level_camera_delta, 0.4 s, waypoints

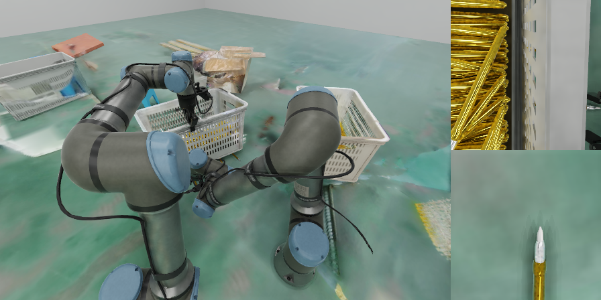R -148 791 613, -15 93 35, -91 1 -40, 58. L -154 543 727, 4 100 -8, 50 -9 -86, 10. Camera 840, 0 68 73, 100 0 0

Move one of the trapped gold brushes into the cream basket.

R496495509500500500501 L500500500500500500490
